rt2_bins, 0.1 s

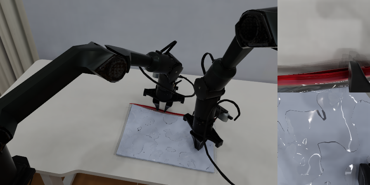R 303 -125 19, -4 -3 -100, -70 -71 5, 0. L 455 16 21, 19 9 -98, -2 -100 -9, 17. Camera -227 -35 635, 77 15 -62, 20 -98 0

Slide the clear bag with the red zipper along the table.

0 128 128 128 128 128 128 255 128 128 128 128 128 128 214
